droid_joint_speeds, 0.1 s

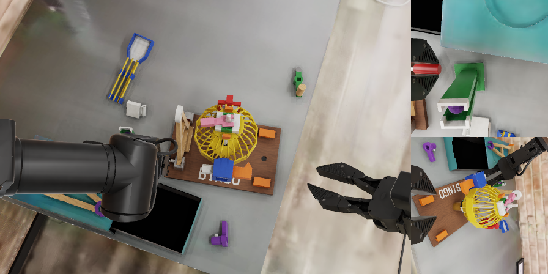R joints -7 -118 43 -141 -73 -14 10, 354 -184 181, 44 69 -57, 84 -54 0, 34. L joints -117 31 -134 -120 -118 -53 8, 449 161 36, 25 -5 -97, 95 -17 26, 16. Camera 154 42 1013, 33 0 -94, -1 -100 0

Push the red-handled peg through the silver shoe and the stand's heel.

[0.00, 0.00, 0.00, 0.00, 0.00, 0.00, 0.00, 0.68, 0.02, -0.03, 0.03, 0.01, 0.02, -0.02, -0.03, 1.00]
